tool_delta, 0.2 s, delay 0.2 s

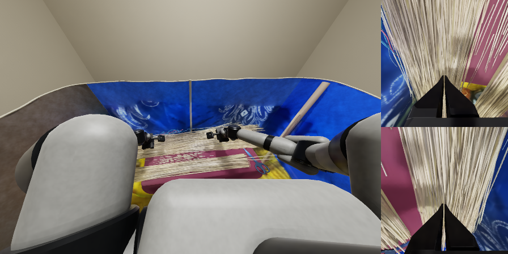R 214 633 487, -3 96 29, -11 -29 95, 2. L -277 639 424, -4 98 18, 20 18 -96, 2. Base. Camera 697, 0 72 69, 100 0 0

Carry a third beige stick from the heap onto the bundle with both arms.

R507459482500500499498 L489545484500499500498 B500500500
